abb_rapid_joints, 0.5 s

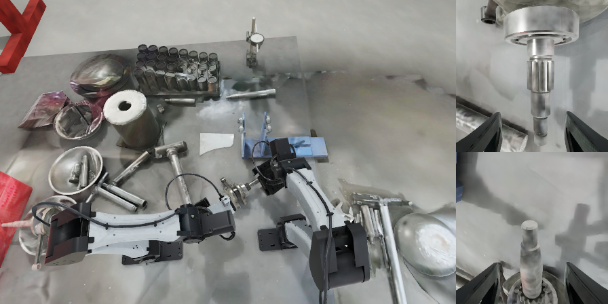R joints 6 60 33 -45 -19 68, 197 -155 61, 25 35 -90, -81 -43 -39, 54. L joints -84 70 36 -45 -30 -15, 105 32 60, 51 -11 -85, -80 -43 -42, 55. Camera -116 -34 873, 48 -2 -88, -9 -100 -2
T_ROB_R: MoveAbsJ [5.8,60.2,32.8,-45.3,-19.2,68.5], vmax, fine, tool0;
T_ROB_R: g_MoveTo 54.4;
T_ROB_L: MoveAbsJ [-83.9,70.1,36.4,-45.5,-29.5,-15.2], vmax, fine, tool0;
T_ROB_L: g_MoveTo 54.9;

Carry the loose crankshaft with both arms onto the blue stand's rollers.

T_ROB_R: MoveAbsJ [7.9,64.3,28.5,-35.6,-17.7,71.0], vmax, fine, tool0;
T_ROB_R: g_MoveTo 54.9;
T_ROB_L: MoveAbsJ [-81.6,73.7,33.3,-36.9,-28.0,-11.4], vmax, fine, tool0;
T_ROB_L: g_MoveTo 55.9;
